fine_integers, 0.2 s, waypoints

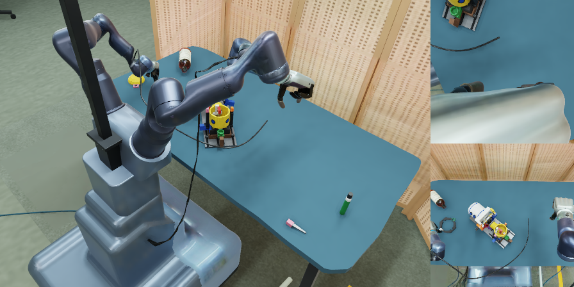R 463 -280 287, 6 17 -98, 96 -29 1, 54, tips -13 84 129, -27 129 150, -30 77 98, -43 78 81, -58 81 72. L 421 439 45, 20 -16 -97, 64 77 1, 33, tips -3 90 120, 15 116 148, 17 78 90, 32 83 76, 51 85 69. Camera -399 -758 994, 52 50 -69, 70 -71 1
46259,-27997,28653,-24291,-18061,-2307,5450,-1270,8417,12902,-2666,12884,14972,-2968,7655,9772,-4276,7825,8122,-5838,8105,7216,42065,43867,4523,9855,27148,-1226,3287,-252,8972,11982,1533,11618,14768,1683,7818,9042,3181,8330,7577,5054,8546,6852

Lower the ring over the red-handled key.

46264,-28003,28666,-24293,-18059,-2291,5976,-1253,8494,12819,-2668,12857,14970,-2967,7655,9771,-4286,7824,8143,-5836,8105,7212,42171,43663,4078,9861,27132,-1232,3194,-252,8972,11982,1533,11619,14768,1683,7819,9041,3181,8331,7577,5054,8546,6852
